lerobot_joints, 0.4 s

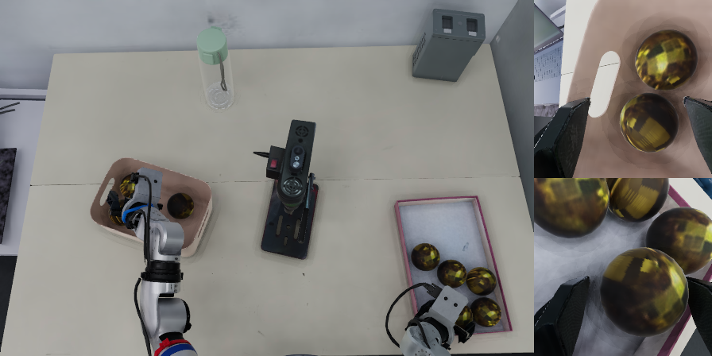R joints 4 -15 -23 -38 53 73 -66, 200 -335 35, 41 -67 -62, -62 -71 35, 68. L joints -59 41 -13 35 5 69 -8, 416 359 90, 57 51 -65, 5 -81 -59, 67. Camera 55 58 1079, 39 0 -92, 3 -100 1
{"right_j1.pos": 4.4, "right_j2.pos": -15.5, "right_j3.pos": -23.3, "right_j4.pos": -38.4, "right_j5.pos": 52.7, "right_j6.pos": 73.4, "right_j7.pos": -65.7, "right_grip.pos": 84, "left_j1.pos": -59.0, "left_j2.pos": 40.9, "left_j3.pos": -13.0, "left_j4.pos": 34.5, "left_j5.pos": 4.9, "left_j6.pos": 69.2, "left_j7.pos": -7.8, "left_grip.pos": 83}

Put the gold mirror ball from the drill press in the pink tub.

{"right_j1.pos": 5.3, "right_j2.pos": -18.0, "right_j3.pos": -22.5, "right_j4.pos": -36.1, "right_j5.pos": 54.1, "right_j6.pos": 70.6, "right_j7.pos": -66.1, "right_grip.pos": 85, "left_j1.pos": -51.2, "left_j2.pos": 36.5, "left_j3.pos": 0.6, "left_j4.pos": 9.1, "left_j5.pos": 4.9, "left_j6.pos": 76.0, "left_j7.pos": 4.0, "left_grip.pos": 83}
